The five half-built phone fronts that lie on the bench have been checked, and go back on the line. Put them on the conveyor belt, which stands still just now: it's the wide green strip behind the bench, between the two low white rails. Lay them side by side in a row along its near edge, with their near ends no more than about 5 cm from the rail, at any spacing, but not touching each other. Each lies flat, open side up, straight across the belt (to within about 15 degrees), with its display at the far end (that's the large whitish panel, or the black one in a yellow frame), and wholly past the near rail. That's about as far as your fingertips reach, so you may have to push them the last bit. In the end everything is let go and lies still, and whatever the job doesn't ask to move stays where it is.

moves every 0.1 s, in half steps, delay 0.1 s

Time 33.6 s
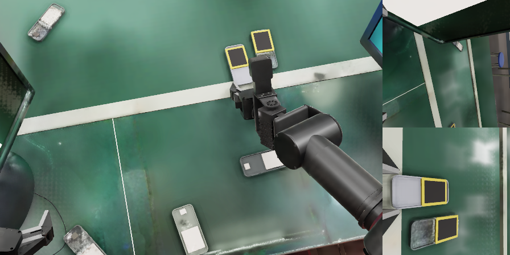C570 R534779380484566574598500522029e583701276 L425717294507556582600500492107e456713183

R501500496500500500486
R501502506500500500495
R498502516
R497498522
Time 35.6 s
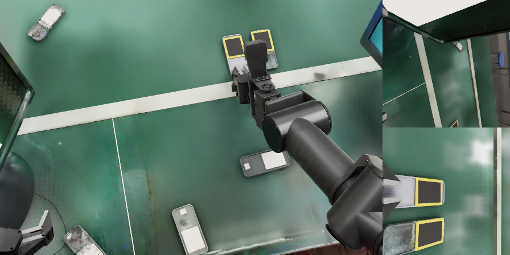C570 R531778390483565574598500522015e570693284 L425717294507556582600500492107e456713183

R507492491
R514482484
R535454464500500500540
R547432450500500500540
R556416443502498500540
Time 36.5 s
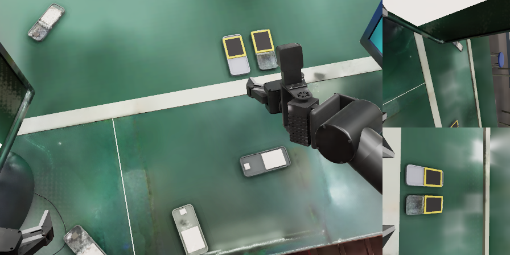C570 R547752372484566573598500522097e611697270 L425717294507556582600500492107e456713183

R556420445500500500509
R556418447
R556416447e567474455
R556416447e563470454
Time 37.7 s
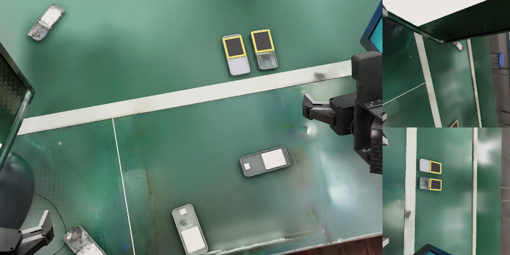C570 R568721351484566573598500522106e639682254 L425717294507556582600500492107e456713183

R502496502
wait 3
L500500500500500500463
L500502500498502498463
L509522495490514501471
L513538492479526503490
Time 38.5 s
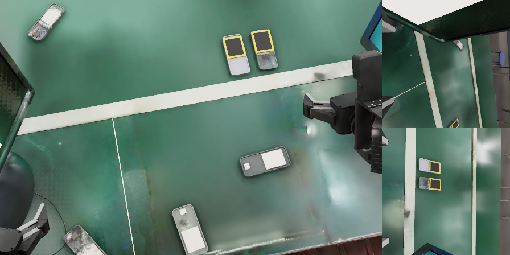C570 R568721351484566573598500522106e639682254 L426719294510558581599500488071e452712183

L517550490475532505500e407468487
L513550492475534507500e408464492
L510552487475534509500
L510550489476532511500
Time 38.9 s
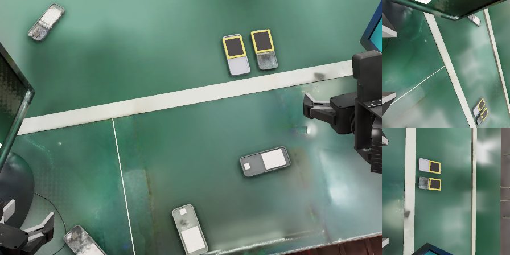C570 R568721351484566573598500522106e639682254 L429729292525572565594499465070e436706182

L509550491478532511500
L511550493478532511500
L511550491478532513500
L511548493480534515500
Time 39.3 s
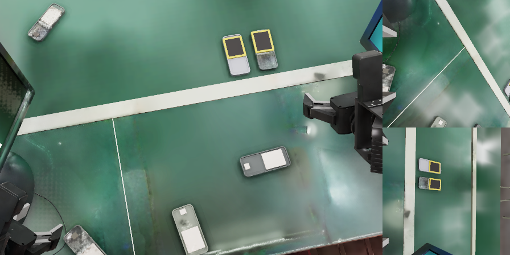C570 R568721351484566573598500522106e639682254 L432739290531583547583500445070e423699185

L509548493480534515500
L507548493480532515500
L505546493483532518500
L507546493483534520500
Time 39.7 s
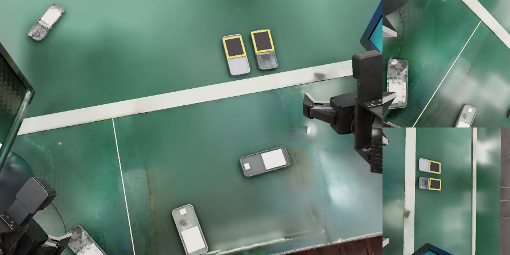C570 R568721351484566573598500522106e639682254 L434749288530591528568500427070e413692193

L509548493483532520500
L507546495485532520500
L507546495487532520500
L506544497489532521500
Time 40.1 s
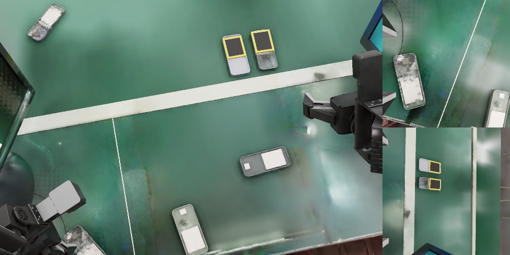C570 R568721351484566573598500522106e639682254 L436759287520597512549500413070e409689201

L506526499494520511500
L504522499494516511500
L501526496494520515500
L509528495494520511500
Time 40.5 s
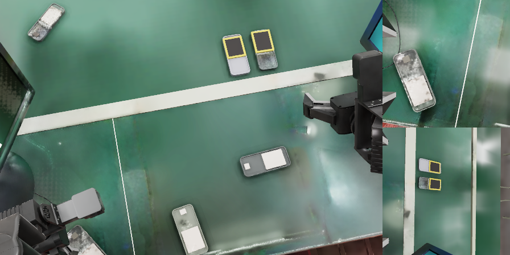C570 R568721351484566573598500522106e639682254 L437765286511599505535500406070e408689206

L504516499497510506500
L504514499497508506500
L502514498497510508500
L506514497497510508500
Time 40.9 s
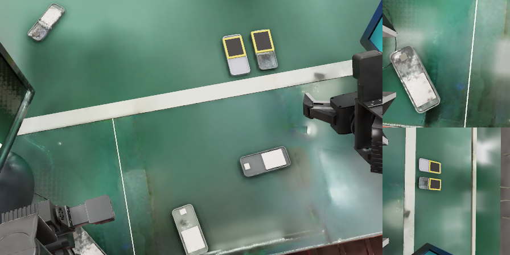C570 R568721351484566573598500522106e639682254 L438769285506600502527500404070e409689209

L504512499497508506500
L504510499497506504500
L502510498499506506500
L502510498497508506500
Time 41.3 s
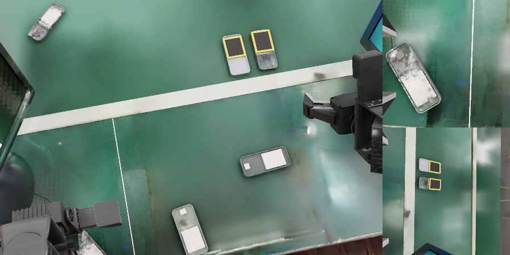C570 R568721351484566573598500522106e639682254 L438771285502600501522501402070e409690211

L505510497497506504500
L500504500500540502500
L500502498500576500500
L486498498500586502500
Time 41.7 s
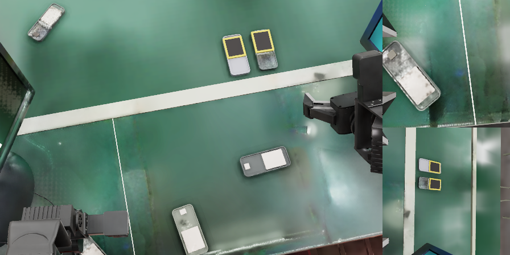C570 R568721351484566573598500522106e639682254 L441772285502600500491501400070e408688212

L486498500499586504500
L485498504499586504500
L489498505500586502500
L487496508502546502500
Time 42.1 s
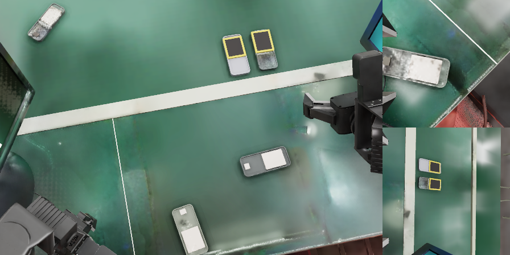C570 R568721351484566573598500522106e639682254 L440773284501600499431500428070e404682215

L489496509502508502500
L496498501
hold
hold
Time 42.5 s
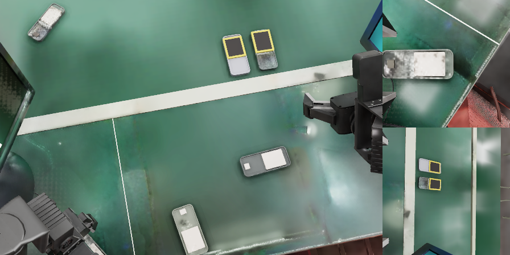C570 R568721351484566573598500522106e639682254 L439772285500600500429500430070e404682217

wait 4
L502516498
L504532499
L507546495
L507548495
L507538495
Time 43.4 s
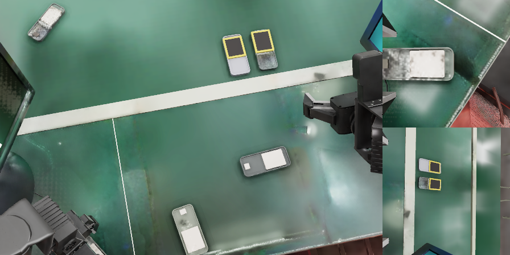C570 R568721351484566573598500522106e639682254 L439779285500600501429500430070e406684218

L505524497
L502516498
L502510498498498500461
L504504499498498498461
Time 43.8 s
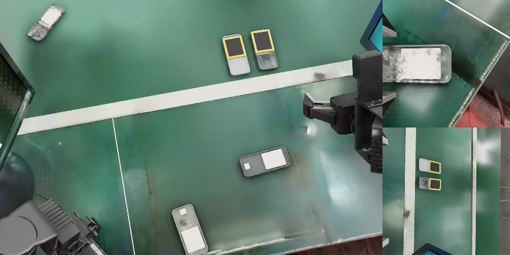C570 R568721351484566573598500522106e639682254 L439783284499600500429500430060e407686219

L504502499500500498472
L500502498500500500486
L500502498500500500486
L500502498500500500486
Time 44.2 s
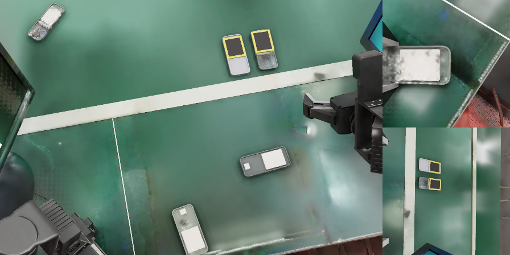C570 R568721351484566573598500522106e639682254 L440783284500600500429500430046e407686219

L500492498
L500484498
L500472502
L500464502
L500476502
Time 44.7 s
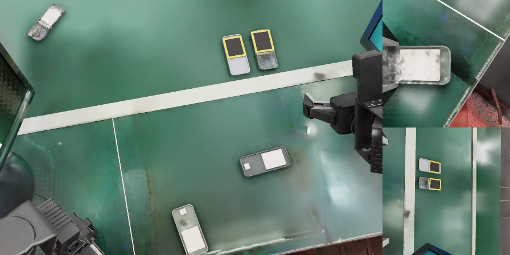C570 R568721351484566573598500522106e639682254 L440778284500600500429500430046e406685218

L500492502
hold
hold
L500498502500452500490
L500498502500404500490
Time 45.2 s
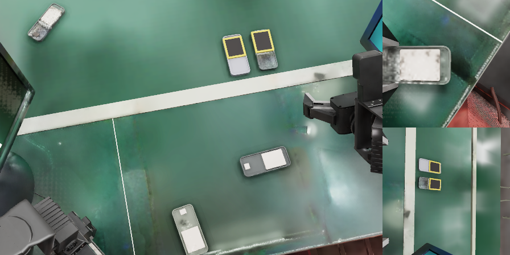C570 R568721351484566573598500522106e639682254 L439777285499600500434500424046e406685217

L509502491500392498490
L514506488499392496490
L519500496499432496490
L523494507501474496490
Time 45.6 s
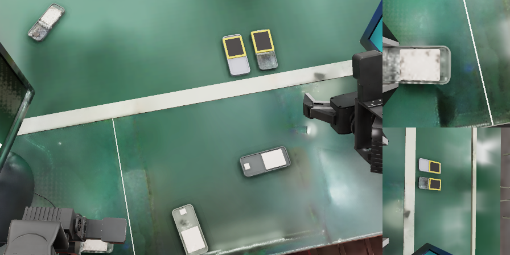C570 R568721351484566573598500522106e639682254 L439777284500600499506499400046e412692212

L524492532502476498490
L532494547500464500490
L539502554502460498490
L541510554502462498490
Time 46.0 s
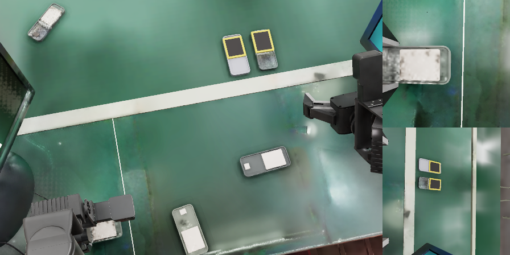C570 R568721351484566573598500522106e639682254 L444776292500600500529500404046e419699216

L532524545500472498490
L529532540502480498490
L515526522500488500490
L509516509
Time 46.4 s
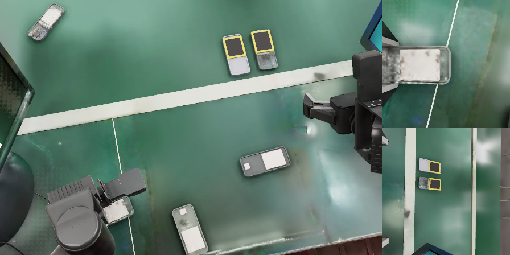C570 R568721351484566573598500522106e639682254 L449782298500600500544499410047e428705223

L501506506502500500518
L501500504502502500518
L502500502500500500514
hold
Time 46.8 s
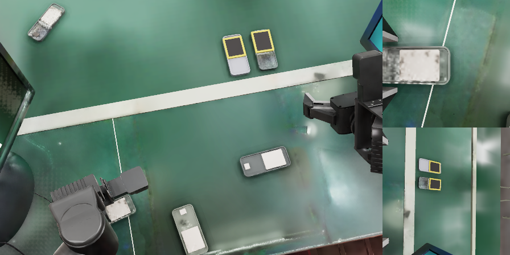C570 R568721351484566573598500522106e639682254 L449783299500600500544500410062e429705223

hold
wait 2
L500496500506500487500
L498494500514500474500
L487494494516498470500
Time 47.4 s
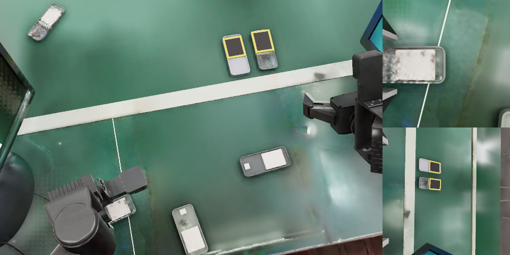C570 R568721351484566573598500522106e639682254 L450782300510599505543500410063e428705220

L487498490514498470500
L487498490514500470500
L487498490514500470500
L485500490514498470500
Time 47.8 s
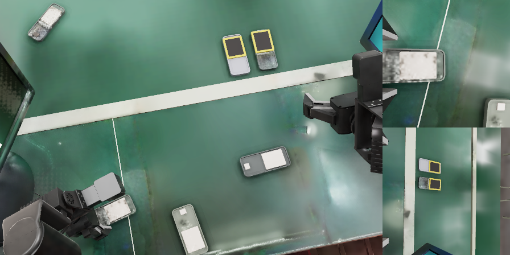C570 R568721351484566573598500522106e639682254 L450780299533593516543500410063e424704210

L485502492514498470500
L485502492512498469500
L485502492512498469500
L487502494514498470500
